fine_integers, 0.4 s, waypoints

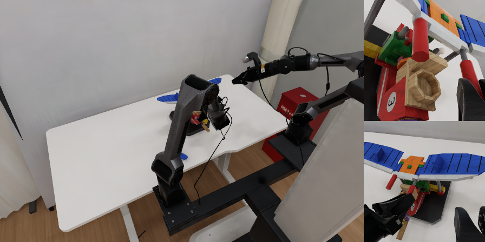R 265 -154 294, 68 42 -60, 39 -90 -19, 16. L 300 -21 176, 90 -25 -36, 3 -78 62, 12. Camera -392 449 840, 66 -33 -68, -45 -89 0
26498,-15411,29374,-25057,-4045,-11651,1617,30034,-2086,17594,21642,5055,13264,1154

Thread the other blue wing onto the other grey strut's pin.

26492,-15405,29365,-25060,-4041,-11642,1543,30250,-2196,17753,20827,5598,12582,0
